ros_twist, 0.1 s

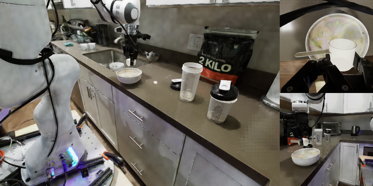R 481 199 129, -7 3 -100, -9 -100 -2, 45. Camera -23 -491 408, 56 66 -50, 76 -65 0

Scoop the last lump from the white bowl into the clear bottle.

twist: {linear: {x: 0.000, y: 0.000, z: 0.000}, angular: {x: 0.00, y: 0.00, z: 0.00}}
gripper: {position: 0.005}
